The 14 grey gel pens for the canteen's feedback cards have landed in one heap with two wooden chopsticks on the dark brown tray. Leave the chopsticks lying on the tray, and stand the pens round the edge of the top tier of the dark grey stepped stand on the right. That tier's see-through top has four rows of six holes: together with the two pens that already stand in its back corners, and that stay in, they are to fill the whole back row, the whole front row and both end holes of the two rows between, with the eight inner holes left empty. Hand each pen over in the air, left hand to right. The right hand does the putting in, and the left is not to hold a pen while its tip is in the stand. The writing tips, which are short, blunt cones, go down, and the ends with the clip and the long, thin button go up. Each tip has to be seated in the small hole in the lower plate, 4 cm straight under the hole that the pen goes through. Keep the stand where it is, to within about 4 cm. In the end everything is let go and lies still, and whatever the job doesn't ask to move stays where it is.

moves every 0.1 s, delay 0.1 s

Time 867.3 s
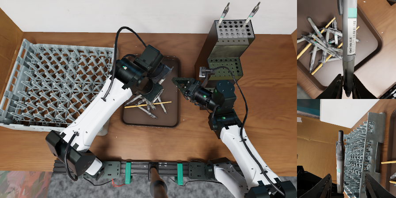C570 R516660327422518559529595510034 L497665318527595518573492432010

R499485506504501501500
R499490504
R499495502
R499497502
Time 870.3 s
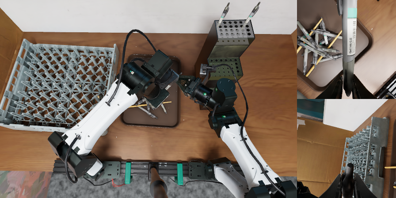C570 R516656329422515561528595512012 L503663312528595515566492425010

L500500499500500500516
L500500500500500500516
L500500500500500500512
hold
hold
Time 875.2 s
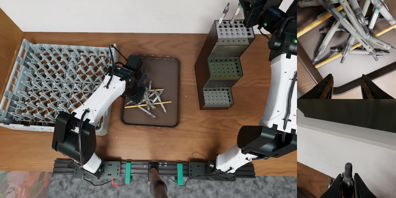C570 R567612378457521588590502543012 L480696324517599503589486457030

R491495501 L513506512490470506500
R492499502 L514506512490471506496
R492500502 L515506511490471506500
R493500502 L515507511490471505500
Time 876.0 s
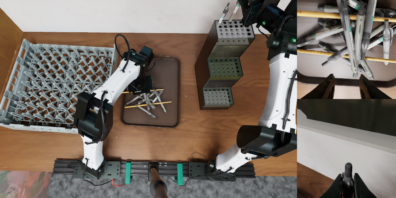C570 R565610378456520588590501545012 L487700329510599487599492514027

L513523501496487503500
L509519499497493502500
L505515495496496502500
L502513494496498503500
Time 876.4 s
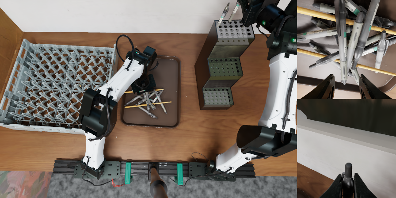C570 R565610378456520588590501545012 L490703331511598486596493527027

L502513495496499503500
L502512496497499503500
L502512496497500503500
L502510497498500503500
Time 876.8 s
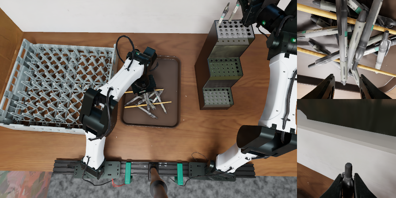C570 R565610378456520588590501544012 L490704330510598484596494529027

L501506498
L500502500
hold
hold
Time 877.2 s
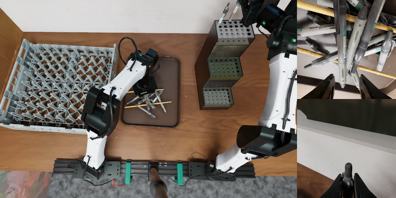C570 R565610378456520588590501544011 L491706329509598483596496529027

hold
R498502503501500500490 L501501495502500501500
R497503507 L502501490503500502500
R496508508 L501499489
R497512509 L501491496503500500500
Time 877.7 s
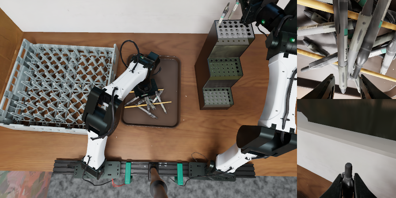C570 R564609379455518588589500545011 L491709326507598481596499528027

R500513508 L500485503505499499500
R501513506 L499485504505499498500
R502514505 L500485504505500498500
R502516504 L500485503505500498500
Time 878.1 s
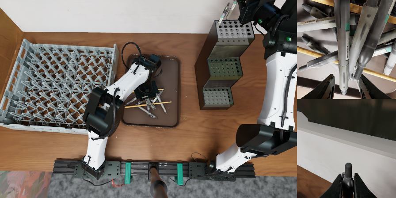C570 R563610380455517588589499546011 L491710326506598481596500528027

R502517503 L500487503504500498500
R501516501 L499493501
R501510500
R500504498 L498501500
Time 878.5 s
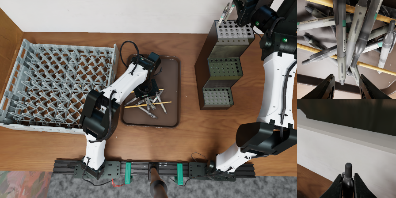C570 R564615382455519587589501545011 L492706326508599485596497528027

R500500497 L499501501
R500500497
R500500497
R500500497
R500498497
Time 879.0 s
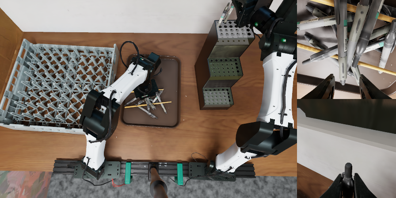C570 R564616382455519587589501545011 L492706326508599485596497528027

R500496497
R500495497
R499495497
R500496497
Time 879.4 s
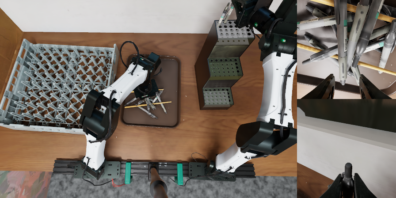C570 R564616382456520587589501545011 L492706326508599485596497528027

R500497498
hold
hold
hold
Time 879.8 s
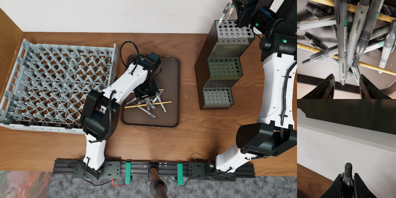C570 R564615381456519588589501545011 L492706326508599485596497528027

R500502501500500500490 L500504499499500501500
R500502501501499499490 L500508498498500502500
R500502501 L499511498497500502500
L498514498496500503500
L498517497495500503500
L498517497495500503500
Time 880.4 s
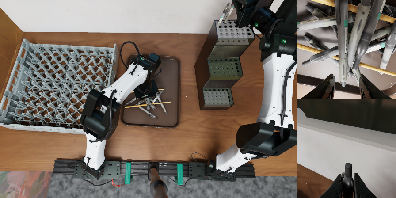C570 R564615381456519588589501545011 L491707326507598484596498528027

L498514498496500502500
L499512498496500502500
L499510498497500502500
L500509499
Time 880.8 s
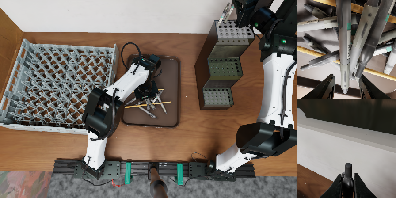C570 R564615381456519588589500545011 L491710325506598482596500528027

L500507500
L499507499
L499507500
L499507499
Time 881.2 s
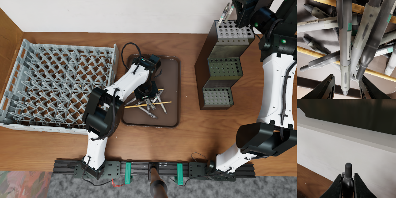C570 R564615381456518588589500545011 L491710325505598481596500528027

L500506500
L500503501
hold
L501499502
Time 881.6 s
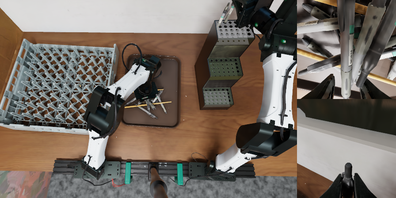C570 R564615381456518588589500545011 L491712325504598479596502528027

L501498502
L501498502
hold
hold
hold
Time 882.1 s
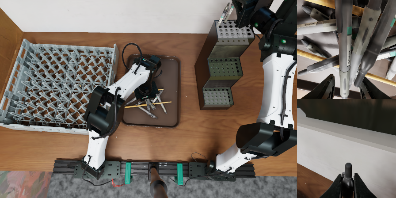C570 R564615381455518588589500545011 L491712325504598480596501528027

hold
L500500499500500500474
L500500499500500500474
L500500499500500500491
L500500499500500500492
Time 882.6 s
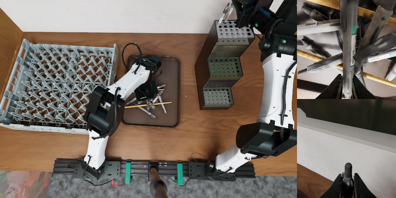C570 R564615381455518588589500545011 L491712326504598480596501528010

L500500499500500500492
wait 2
R500501500 L501487501503500498492
R500501499 L502474503507500496492
R500503499 L503458505509500494492
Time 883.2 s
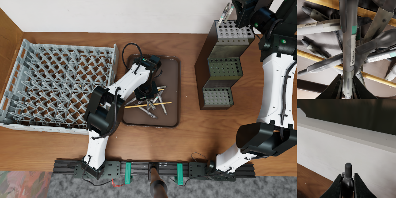C570 R564615381455519588589500545011 L491712326504598481596501528010

R500503500 L504444506511500493492
R500503500 L504439503511506493492
R500502500 L506441502512511494492
R500502500502500497490 L506449499513519495492
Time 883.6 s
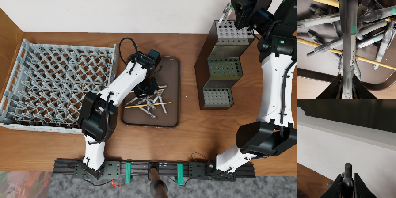C570 R564618382455519587589500546011 L492699327509599488596495527010

R500501500503500495490 L508456496515525495492
R501499499503500495490 L508460494515529496492
R501498499503501496490 L507460493515530496492
R502498499500502501490 L506461493515531496492
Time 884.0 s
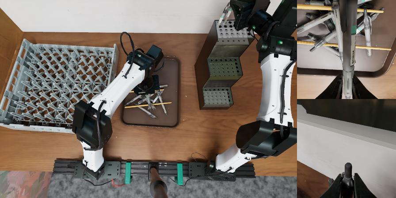C570 R563619382454519587588498547011 L494688326512599497599488504010

R502498499498503506490 L506460493516531496492
R502497499498503505490 L507460493516531496492
R502497498498503504490 L507460492516531496492
R501498497500502501490 L506461492516532496492
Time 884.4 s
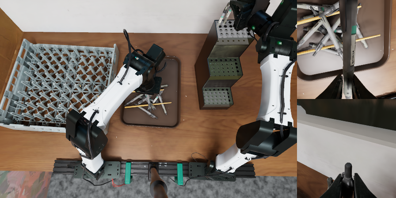C570 R563620382455519587589501546011 L496679324516599506596486475010

R501500497501501498490 L507460492516532496492
R501500497 L507459492517532496492
R501498496502501498490 L508458491517532495492
R501496496503501499490 L506467493512524496492
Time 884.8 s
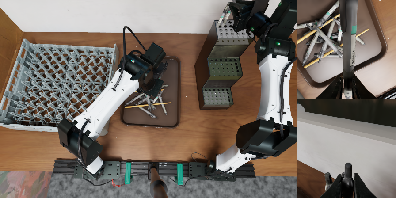C570 R564622382455520587589501546011 L497671322521597513584489446010

R500494496503501499490 L505476495508515497492
R500492496 L504484495505509497492
R501492497 L503488494503506498492
R501492497 L503488494503504497492
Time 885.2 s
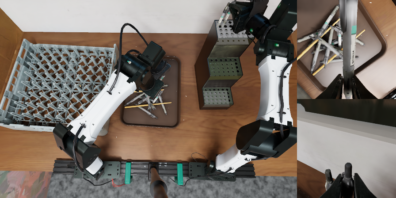C570 R564623382455519587589501546011 L498667322524596516575492435010

R501492497 L503488494502503497492
R501492497 L502488495502502497492
R501494497 L502491496501502498492
R501496498 L502495498
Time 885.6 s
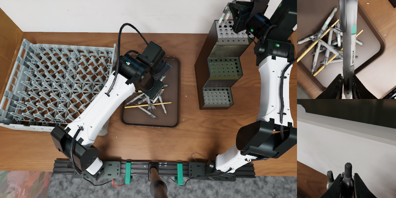C570 R563621382455519587589500546011 L498665321526595518574493433010

L501498499
hold
hold
hold
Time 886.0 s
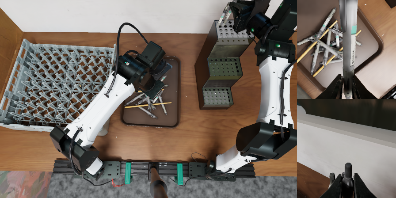C570 R563620381455518587589499546011 L499664321527595517573492432010

hold
R500504500
R500508500499500501490
R500510500
R499510500
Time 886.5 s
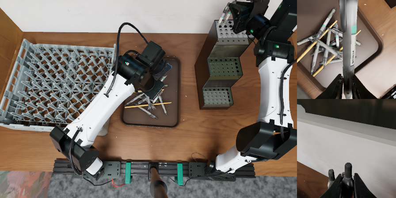C570 R564622381455518587589499546011 L499664321527595517573492432010

R499508500
R500506499
R500506499
R499507499
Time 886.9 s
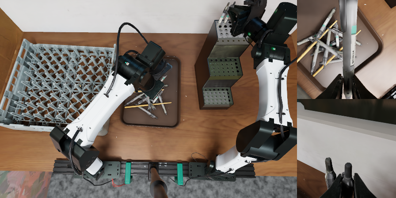C570 R564626381455519587589500546011 L499664321527595517573492432010

R499505499
R500504499
R500504500
R499504500
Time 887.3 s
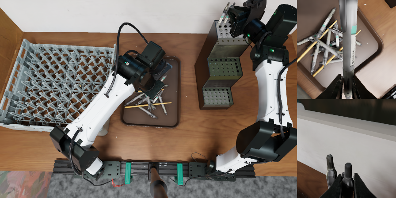C570 R564626381455517588589499546011 L499664321527595517573492432010

R499504500
R500504500
R500504500
R500504500
R500504500
R500504501
R500504501
R500504501
R500503501
R500503501498501501514
R500503501498501501508
R500503501498501501505
R500496501
R500495501
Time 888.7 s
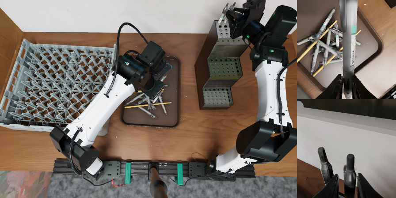C570 R564628381456520587589501545019 L499664321527595517573492432010

R499495501
R499495501
R499495501
R499495500
R503494488
R508492476
R506492460
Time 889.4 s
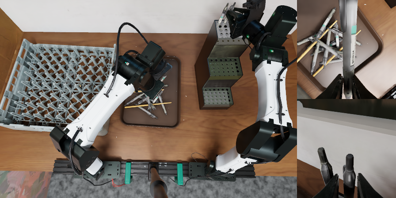C570 R564628380456520588590501545019 L499664321527595517573492432010

R504491449
R497494444501498500500
R493498443499497502500
R486510451494496507505
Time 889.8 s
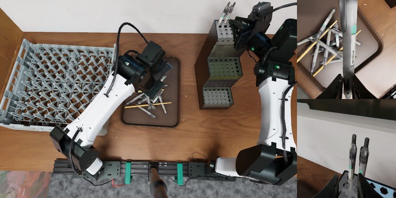C570 R563625365457518588590501544019 L499664321527595517573492432010

R481518459490496513505
R476527467484495519500
R472532471481495523500
R468532473480494525500
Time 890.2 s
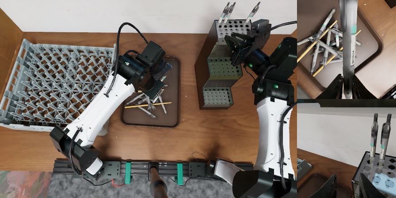C570 R558628352453521586588515545023 L499664321527595517573492432010

R466531472479494526500
R467528472479494527505
R466527472480494527505
R466527472480495527500
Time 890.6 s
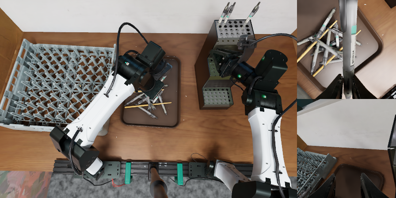C570 R548638344443524579578545542026 L499664321527595517573492432010

R466528471479495527500
R467528471478495528500
R468528471477494528500
R468529471476494528505
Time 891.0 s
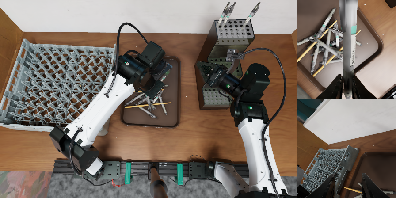C570 R537646336434522572561571535027 L499664321527595517573492432010

R468530471476494527505
R468529475477495525500
R468528479478495523500
R466524495482497517500
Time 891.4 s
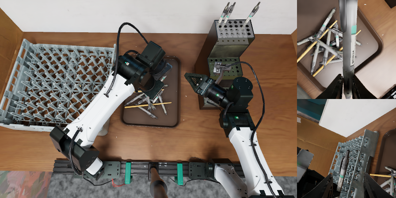C570 R526653328425516564538589524032 L499664321527595517573492432010

R466521509486499511500
R479518513490502505500
R493515509492504502500
R502505505497504501500
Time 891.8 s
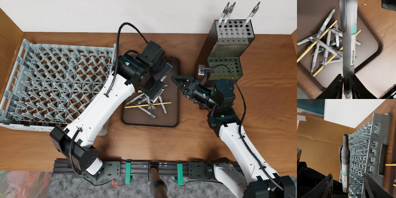C570 R515658329420514559527595513032 L499664321527595517573492432010

R502503503
R501503502
R501503502
R500503501
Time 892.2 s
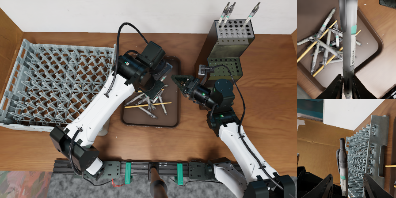C570 R515658330422514561526596511032 L499664321527595517573492432010

R500504500
R500503500
R500503500
R500503499
R500502499
R500502499
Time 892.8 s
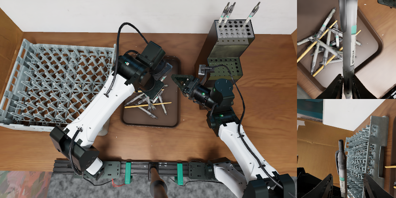C570 R515659330422515561526596511032 L499664321527595517573492432010

R500502499
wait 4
L506501495500502500492
L512502490500504500492
L518503485500506500492
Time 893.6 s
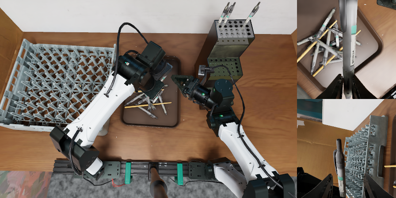C570 R515659330422515561527596511032 L499664320527595517572492431010

L520504483500507500492
L513504489500505500492
L506504495
L502504499
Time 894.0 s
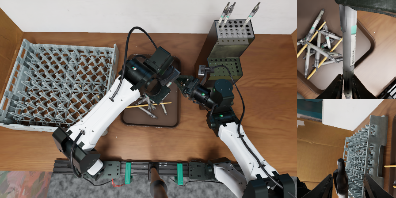C570 R515659330422515561527596511032 L504664316528595515567492427010

L502504499
L502504499
L501505498
L500505498
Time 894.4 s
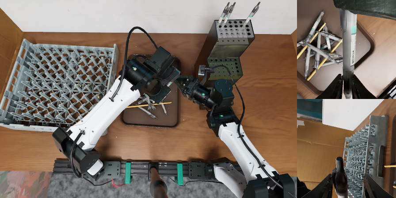C570 R515659330422515561527596511032 L504664316529594516567492426010

L500504498
L500502499
hold
hold
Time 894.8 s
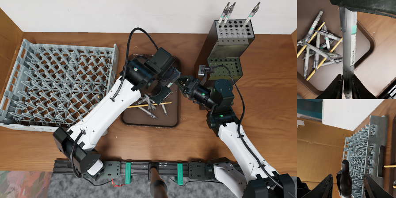C570 R515659330422515561527596511032 L505665316528595515567492426010

hold
hold
hold
R500500500501500500468
R500500500501500500468
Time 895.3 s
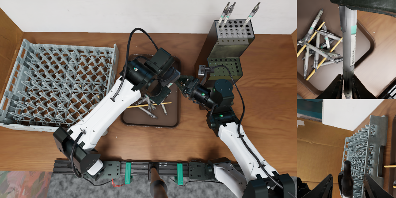C570 R515659330422515561527596511023 L504665315528595515567492426010

R500501500500500500487
R500500500500500500487
R500500500500500500487
L500500500500500500516
L500500500500500500516
L500500500500500500512
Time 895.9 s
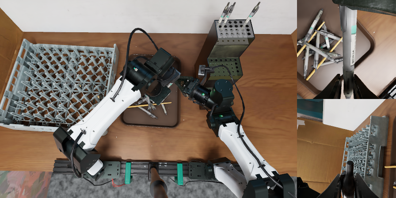C570 R515659330422514561527596512014 L504665315528595515567492426018

hold
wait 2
L494483497500500500506
L489466494500500500506
R513486506505501493490 L493466497
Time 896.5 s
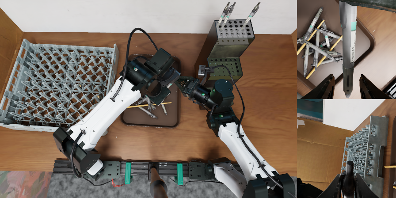C570 R515659330422514561527596512014 L503664314526596513567492426028

R526472512511503486490 L500476505504500497500
R535450517519504480490 L499492503
R537432519528502478490 L498495503
R537431517529501476490 L499495503
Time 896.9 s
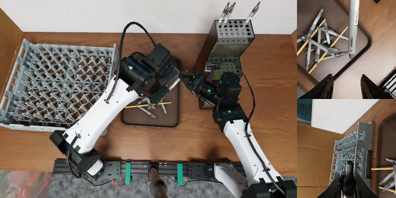C570 R523656333428525564541591510014 L502658313528595515567492426030

R538437516528501475490 L499495503
R537440516526501475490 L484514507502503500500
R537443518525501475490 L468536511502506501500
R538447518523501475490 L453553510502509503500
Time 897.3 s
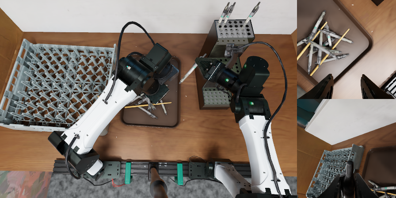C570 R536639339437526573562574527014 L501659315529594517567493426030

R538448517523501474490 L451557507501512503500
R538447516523501474490 L453556505502514502500
R538447516523501474490 L454556504502515502500
R538448516522502474490 L454557503502515502500
